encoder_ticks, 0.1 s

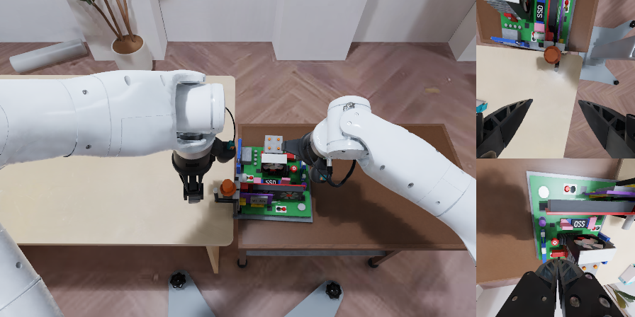R joints -25 -55 17 -90 -41 -36 69, 515 -69 125, 31 17 -94, -3 99 17, 0. L joints -41 -60 56 -103 -65 46 -43, 399 184 186, 1 11 -99, -99 -14 -2, 84. Camera 85 64 814, 51 3 -86, 5 -100 0
1759,1423,2243,1024,1577,1641,2835,0,1585,1360,2682,874,1310,2568,1556,84

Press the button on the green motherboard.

1796,1426,2270,1070,1611,1590,2821,41,1585,1360,2682,874,1310,2568,1556,85
